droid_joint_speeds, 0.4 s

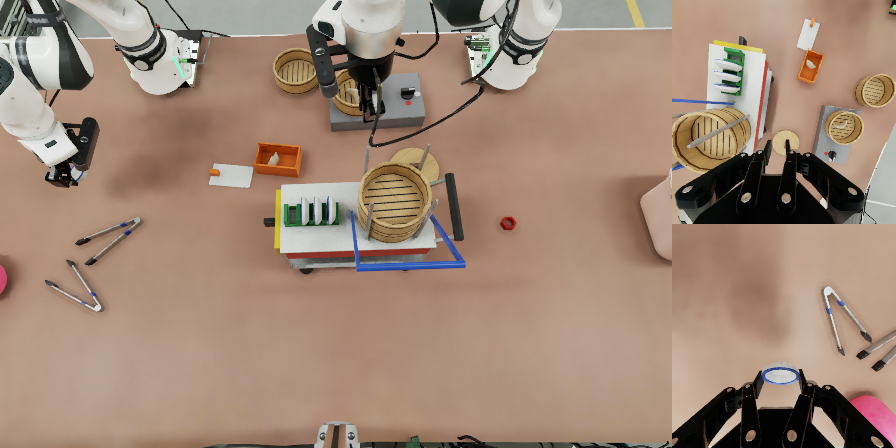R joints 2 -7 -18 -158 -34 152 -76, 376 -655 111, 0 -25 -97, 100 1 0, 60. L joints -22 7 -31 -105 5 109 23, 370 75 332, -1 2 -100, -98 -21 1, 27. Camera 829 27 933, -35 -2 -94, 0 100 -2

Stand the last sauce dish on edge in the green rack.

[0.26, -0.08, 0.02, 0.09, 0.58, -0.18, -0.24, 0.78, -0.11, -0.01, -0.09, -0.22, -0.01, 0.21, -0.39, 0.69]
